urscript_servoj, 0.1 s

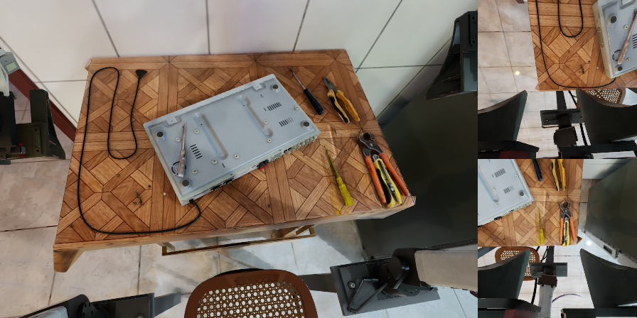R joints -11 84 111 -87 -5 -9, 274 -353 313, 50 -1 -87, -1 -100 1, 87. L joints 11 80 81 -68 5 10, 280 358 205, 41 -1 -91, 0 -100 2, 86. Camera 46 58 589, 44 -12 -89, -13 -99 7
servoj([-0.1886, 1.4734, 1.9405, -1.5177, -0.0827, -0.1605]) # right
rq_move(0) # right
servoj([0.1981, 1.3953, 1.4187, -1.1788, 0.0918, 0.1733]) # left
rq_move(4) # left

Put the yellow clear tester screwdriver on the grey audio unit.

servoj([0.2104, 1.3454, 1.4548, -1.1906, 0.1034, 0.1814]) # left
rq_move(0) # left
